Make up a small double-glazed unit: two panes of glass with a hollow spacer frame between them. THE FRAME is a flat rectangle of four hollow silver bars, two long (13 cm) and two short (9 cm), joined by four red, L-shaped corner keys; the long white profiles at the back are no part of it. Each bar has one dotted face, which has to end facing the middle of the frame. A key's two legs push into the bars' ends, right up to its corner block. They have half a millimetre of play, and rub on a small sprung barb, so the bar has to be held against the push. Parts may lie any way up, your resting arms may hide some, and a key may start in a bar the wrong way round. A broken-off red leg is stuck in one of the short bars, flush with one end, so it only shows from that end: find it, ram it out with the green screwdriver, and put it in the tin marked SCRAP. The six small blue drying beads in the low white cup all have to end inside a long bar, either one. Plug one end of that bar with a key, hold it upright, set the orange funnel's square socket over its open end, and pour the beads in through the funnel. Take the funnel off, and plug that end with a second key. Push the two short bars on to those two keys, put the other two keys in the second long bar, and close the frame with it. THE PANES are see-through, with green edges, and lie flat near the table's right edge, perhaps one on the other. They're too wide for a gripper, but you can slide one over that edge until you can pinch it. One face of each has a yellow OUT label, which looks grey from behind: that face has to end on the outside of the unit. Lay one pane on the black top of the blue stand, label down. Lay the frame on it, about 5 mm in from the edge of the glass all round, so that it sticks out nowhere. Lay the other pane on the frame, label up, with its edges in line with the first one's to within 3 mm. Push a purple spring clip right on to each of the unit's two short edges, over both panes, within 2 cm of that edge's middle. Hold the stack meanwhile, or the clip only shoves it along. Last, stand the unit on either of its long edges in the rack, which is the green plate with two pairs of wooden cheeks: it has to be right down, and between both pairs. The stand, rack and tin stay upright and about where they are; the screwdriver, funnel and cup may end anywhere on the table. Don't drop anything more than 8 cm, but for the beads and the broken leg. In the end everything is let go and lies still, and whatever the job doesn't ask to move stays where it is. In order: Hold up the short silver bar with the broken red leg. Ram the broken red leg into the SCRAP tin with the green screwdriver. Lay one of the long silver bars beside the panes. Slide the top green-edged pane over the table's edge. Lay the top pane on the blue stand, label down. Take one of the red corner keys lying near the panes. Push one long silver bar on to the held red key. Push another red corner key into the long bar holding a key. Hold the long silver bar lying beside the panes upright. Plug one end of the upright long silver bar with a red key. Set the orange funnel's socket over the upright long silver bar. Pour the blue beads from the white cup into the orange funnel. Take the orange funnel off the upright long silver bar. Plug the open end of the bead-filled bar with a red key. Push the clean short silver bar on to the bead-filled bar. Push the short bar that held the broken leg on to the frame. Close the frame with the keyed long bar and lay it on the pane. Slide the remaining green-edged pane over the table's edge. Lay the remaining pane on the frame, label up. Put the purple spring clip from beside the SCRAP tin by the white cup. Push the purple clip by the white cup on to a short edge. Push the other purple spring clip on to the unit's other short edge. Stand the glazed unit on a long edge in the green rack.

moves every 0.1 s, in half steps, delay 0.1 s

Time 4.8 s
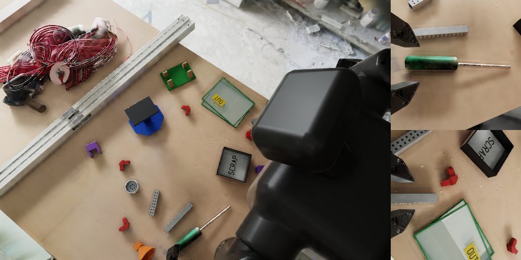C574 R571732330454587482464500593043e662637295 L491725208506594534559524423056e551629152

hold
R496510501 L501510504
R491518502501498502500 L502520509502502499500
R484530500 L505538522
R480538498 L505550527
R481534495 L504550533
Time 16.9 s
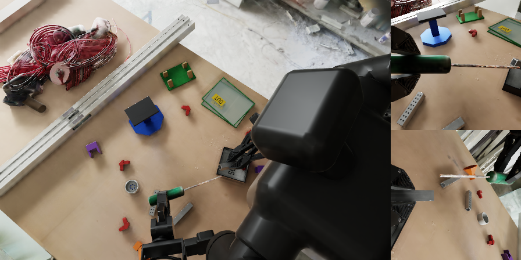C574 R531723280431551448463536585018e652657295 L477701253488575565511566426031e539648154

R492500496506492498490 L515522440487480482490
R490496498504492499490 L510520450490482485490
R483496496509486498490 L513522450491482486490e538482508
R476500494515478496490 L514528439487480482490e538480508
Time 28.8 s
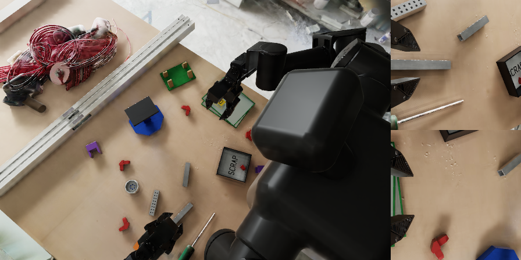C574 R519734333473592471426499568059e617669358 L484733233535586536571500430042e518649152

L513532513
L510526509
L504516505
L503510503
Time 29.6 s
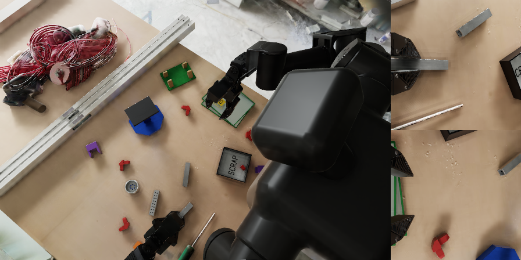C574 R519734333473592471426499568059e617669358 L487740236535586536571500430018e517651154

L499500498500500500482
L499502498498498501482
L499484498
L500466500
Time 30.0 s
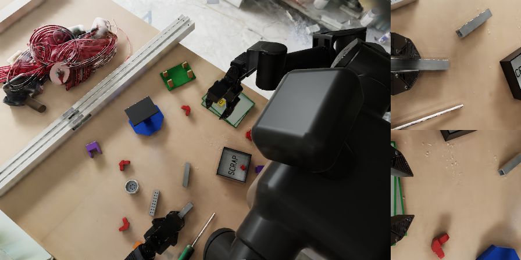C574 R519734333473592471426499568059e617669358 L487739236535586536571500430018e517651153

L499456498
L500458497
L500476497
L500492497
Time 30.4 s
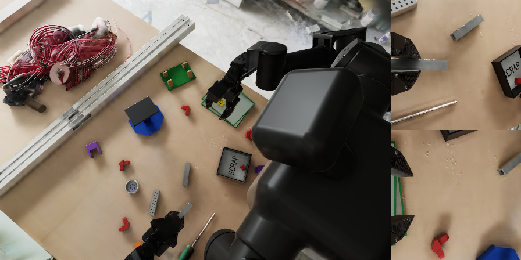C574 R519734333473592471426499568059e617669358 L487732236535587536571501430018e519649152

hold
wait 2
R499518498
R499538498
R504544499498502501500
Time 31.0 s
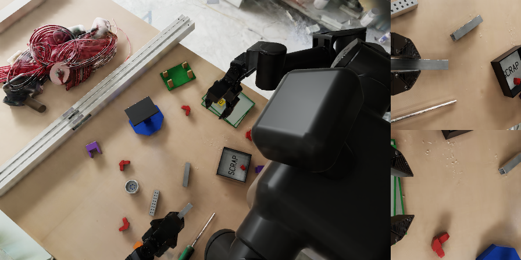C574 R518734334472592471426499568059e617669358 L487731236535587536572501430018e520649152

R508538501
R520522515
R528510524
R534504537
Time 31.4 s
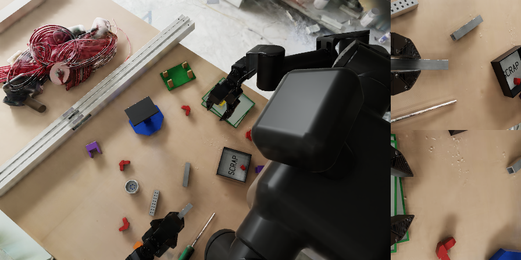C574 R520740335471591470427499568059e621668356 L487731236535587536572501430018e520649152

R535506539
R526508528
R522508523
R522506520
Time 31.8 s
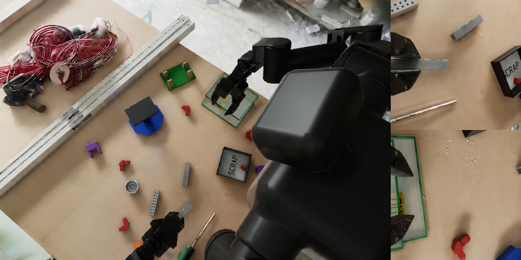C574 R525740340471591471427498568059e626664357 L487731236535587536572501430018e520649152

R523508525
R519508520
R513506513
R512506511
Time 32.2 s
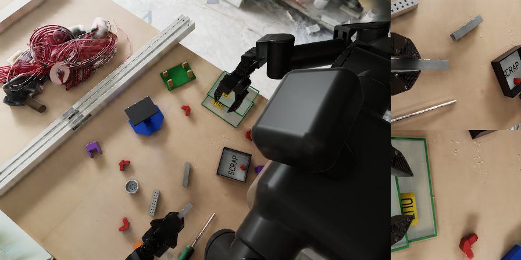C574 R528740343471591471427498568059e628661358 L487731236535587536572501430018e520649152

R513506513
R514506514
R514506514
R514506514
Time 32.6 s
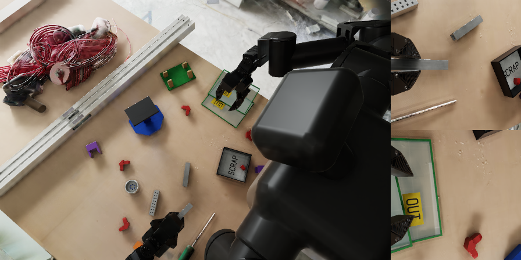C574 R529740345471591471427498568060e630660358 L487731236535587536572501430018e520649152

R510506509
R508506506
R505506503
R505506503
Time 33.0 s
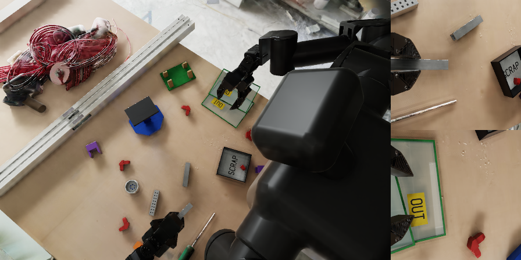C574 R530740346471591471427498568060e630659359 L487731236535587536572501430018e520649152

R504506505
R504506505
R505506503
R505506503
R505506503
R504506505
R504506505
R505506503
R505506503
R504506505
R502500499502500499500
R498494494
R495494488508488494500
R493496485515476490500
R490498482518472487500
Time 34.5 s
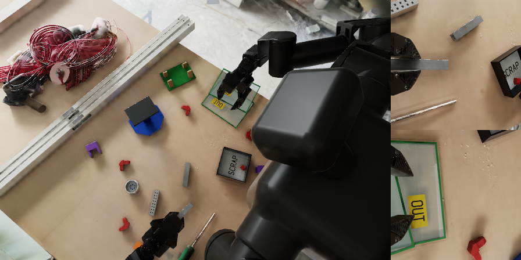C574 R531740345474593472425499566060e629659359 L487731236535587536572501430018e520649152

R490500482518472487500
R489502483514476491500
R491506486508482494500
R495510494505492496500
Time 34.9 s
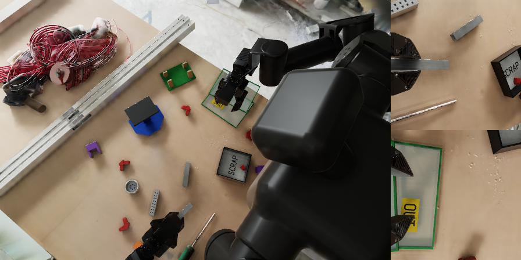C574 R530741343487597481414499551060e620661363 L487731236535587536572501430018e520649152

R496510498
R501506504
R504502507
R507500512
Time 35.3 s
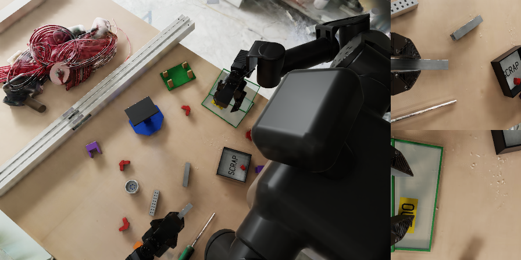C574 R530742343490598482412499548060e618662364 L487731236535587536572501430018e520649152

R507502512
R506502513
R505502512
R505502512
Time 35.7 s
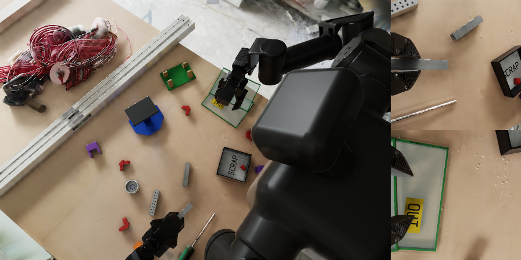C574 R531742345489598482412499548060e620661364 L487731236535587536572501430018e520649152

R507502512
R506502510
R504502507
hold
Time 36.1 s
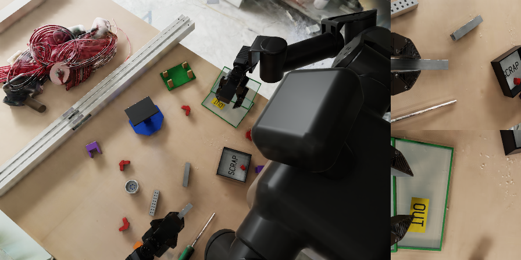C574 R532742347489598482412499548060e621659365 L487731236535587536572501430018e520649152

hold
hold
R497492497 L501500504
R496484493 L501498507
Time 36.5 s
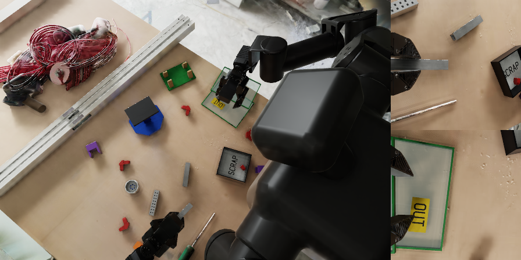C574 R532742347490598482412499548060e621659365 L487731236535587536572501430018e520649152

R496462495497504503500 L503496516
R499446498494508502500 L502496522
R507454520488518502473 L504496530500504500490
R513470531483526504473 L504494536
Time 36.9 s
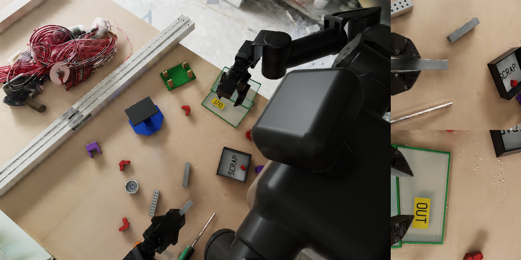C574 R533735347488597479415501553057e622656366 L488731239535586536572500430018e518650153

R518482547483532504479 L505492543
R523490546481532503492 L506492547
R523494543480534504500 L507492552501504502490
R522496539478534505500 L506494555501506502490
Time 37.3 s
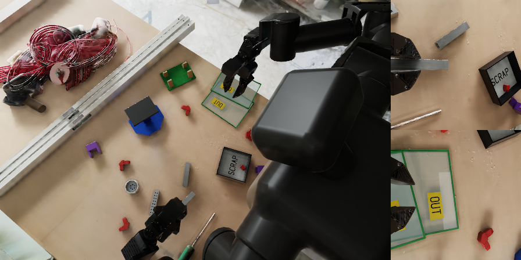C574 R535731353481593470426506567034e629651365 L489730246536586536571499430018e514652154

R525498536480534507500 L506494555501506502490
R523500533480534507500 L505494553
R523504530478534505500 L505494553501506502490
R520504530478534508500e526532450 L506494555501506502490
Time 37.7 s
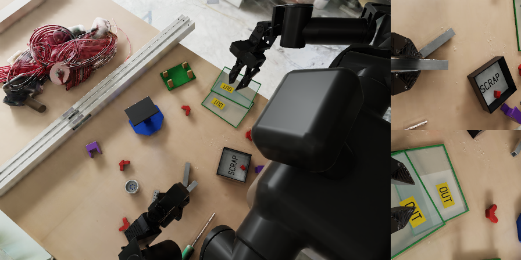C574 R539730361467586462445516582033e637651359 L492729257537586534569499428018e506658159

R520502530476532509500e523534447 L504496554503506503490
R520504530476532509500 L505496556503506503490
R518506531478534511500 L504496554501508502490
R517506530476532512500 L505496556501508502490
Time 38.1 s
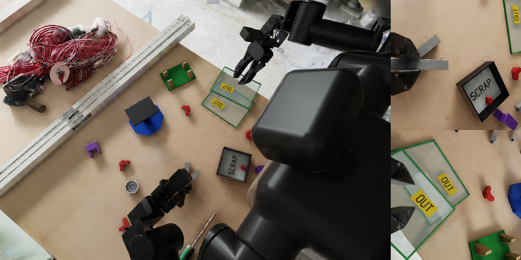C574 R543730368453577458463527589033e641657350 L494729267538586533566500425018e499663165

R520508530476532512500 L502498556501508502490
R520508533476532512500 L505498559501508502490
R520510530475530513500 L503498557501508502490
R520512530475530513500 L506498557503508500490
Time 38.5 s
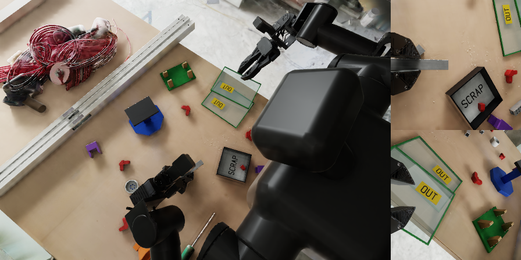C574 R547731374437565457480540590033e642662342 L495729276540586530562499421018e494671175

R517512530475530513500 L503500557501510502490
R516512528475528513500 L505502556501510502490
R516512528475528513500 L503500557501510502490
R516514528473528515500 L506502555501510502490
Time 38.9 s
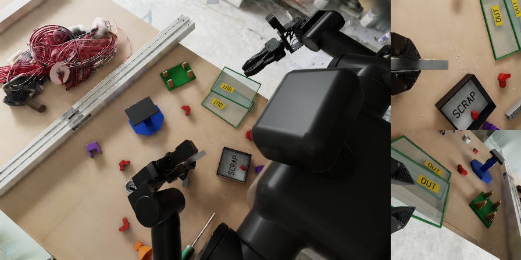C574 R551734379424551461493554584033e640667338 L497730286542586528556500417018e491677186

R513514525473526515500 L505502556501512502490
R512514524473526515500 L506502555501514502490e466506557
R512514521470526514500 L505504556501512502490e464502556
R513516518470524514500 L504504554501512502490
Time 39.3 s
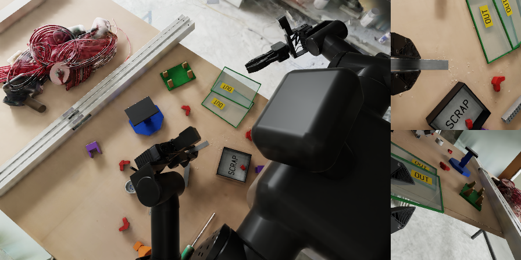C574 R554736384413536467502569572033e636671336 L500731296544586524549500413018e487680197

R510514515470524514500 L506506555501514502490
R507512512467522514500 L508506553501514502490
R506512508467522514500 L504508549501512502490
R504512505469520513500 L504508546501512502490e474492550
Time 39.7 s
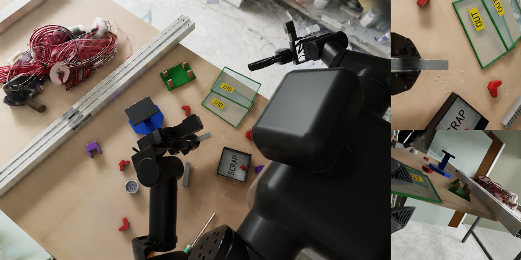C574 R557739387405521476505584554033e631675336 L501732306546586521540500409018e484681208

R504512499466520513500 L505512537500510500490e472488541
R502508499466520513500 L500514531500508503490
R499508493465520511500 L498518523
R498508488465518511500 L500518518500504500490
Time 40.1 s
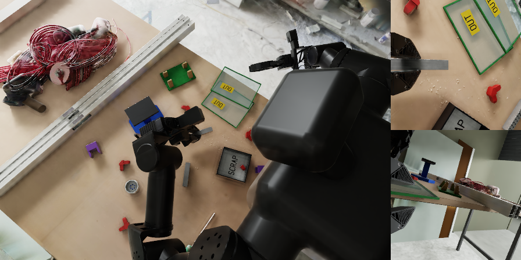C574 R558741387401509486504595532033e627678336 L503735313547586518535500406018e480680215

R496508483465518511500 L499520508
R493508480465518511500 L498518504
R492508478472514507500 L498512501e490494501
R495506481480508504500 L500508500e487492500
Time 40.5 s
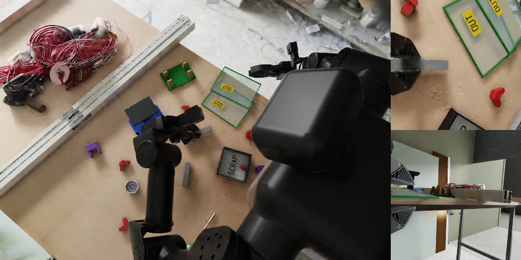C574 R558742385400500496500599511033e625680333 L502738314548586517533500406018e481681218

R494502484485506504500 L494506499
R494502487488506505500 L494506499
R496502485490506503500 L497506500
R494502487490504503500 L499504498
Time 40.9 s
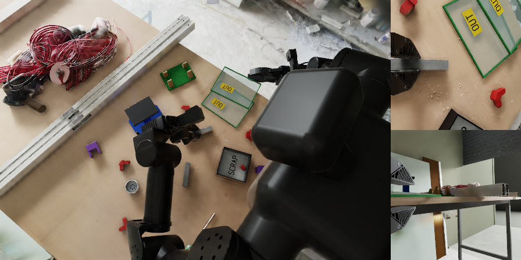C574 R557743381400497502497600498033e625681330 L503739315548586517533500406018e479680218

R494502487490504503500 L499504498
R495502488491504502500 L499504498
R496500493 L499504498
R497498497
